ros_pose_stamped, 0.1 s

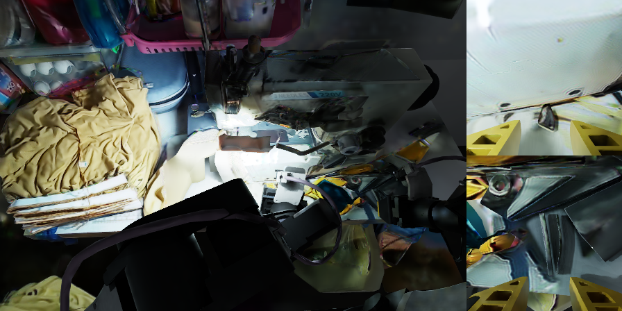R 237 -404 40, 43 9 -90, 3 -100 -9, 30. L 298 -148 40, 83 -16 -53, -18 -98 0, 35. Camera 57 2 639, 49 -6 -87, -7 -100 3
right_pose: {position: {x: 0.2370, y: -0.4041, z: 0.0395}, orientation: {x: -0.974, y: -0.003, z: -0.221, w: 0.048}}
right_gripper: {position: 0.0298}
left_pose: {position: {x: 0.2979, y: -0.1479, z: 0.0401}, orientation: {x: 0.872, y: -0.081, z: 0.480, w: 0.044}}
left_gripper: {position: 0.0349}

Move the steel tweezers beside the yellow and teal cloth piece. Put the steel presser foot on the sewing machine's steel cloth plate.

right_pose: {position: {x: 0.2428, y: -0.4019, z: 0.0292}, orientation: {x: -0.974, y: -0.002, z: -0.219, w: 0.048}}
right_gripper: {position: 0.0299}
left_pose: {position: {x: 0.3048, y: -0.1479, z: 0.0286}, orientation: {x: 0.873, y: -0.083, z: 0.479, w: 0.045}}
left_gripper: {position: 0.0361}
